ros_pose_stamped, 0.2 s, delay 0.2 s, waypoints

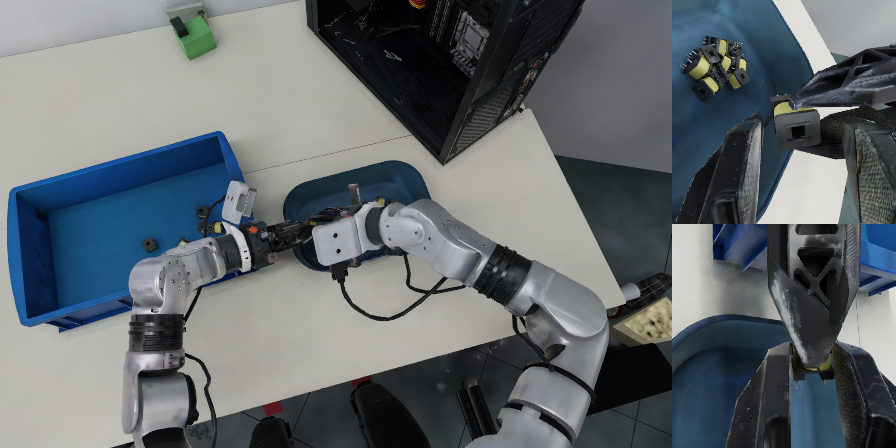R 362 -42 132, 42 68 -60, 83 -2 56, 14. L 361 -28 130, 17 -94 -29, -53 -33 78, 33. Camera 118 -9 761, 35 -9 -93, -25 -97 0
right_pose: {position: {x: 0.3616, y: -0.0422, z: 0.1324}, orientation: {x: -0.557, y: -0.699, z: -0.445, w: 0.057}}
right_gripper: {position: 0.0135}
left_pose: {position: {x: 0.3614, y: -0.0283, z: 0.1298}, orientation: {x: 0.782, y: -0.177, z: 0.235, w: 0.549}}
left_gripper: {position: 0.0326}

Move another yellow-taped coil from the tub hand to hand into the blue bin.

right_pose: {position: {x: 0.3617, y: -0.0430, z: 0.1318}, orientation: {x: -0.554, y: -0.701, z: -0.445, w: 0.058}}
right_gripper: {position: 0.0000}
left_pose: {position: {x: 0.3646, y: -0.0312, z: 0.1277}, orientation: {x: 0.785, y: -0.179, z: 0.238, w: 0.543}}
left_gripper: {position: 0.0000}
